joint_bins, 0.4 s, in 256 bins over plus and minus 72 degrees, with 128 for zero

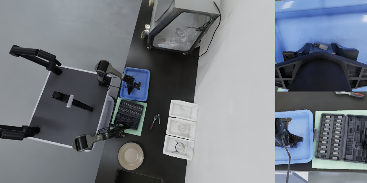R joints 29 103 -55 29 40 95, 267 -74 30, 3 35 -94, 100 5 5, 0. L joints -4 99 -50 -1 48 -3, 272 276 19, -2 0 -100, 0 100 0, 44. Camera 400 -88 1337, -4 25 -97, 98 20 1

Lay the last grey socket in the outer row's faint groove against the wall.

128 128 128 128 128 128 0 155 108 131 130 127 128 130
